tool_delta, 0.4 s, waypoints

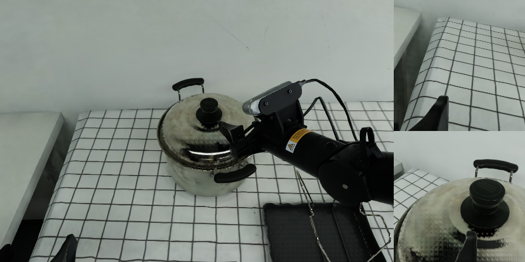R 67 372 371, -53 34 78, 83 1 56, 71. L -260 429 159, -1 30 95, 98 -17 6, 100. Camera 572, -3 73 68, 100 4 0

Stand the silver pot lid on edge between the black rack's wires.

R520481553504502498499
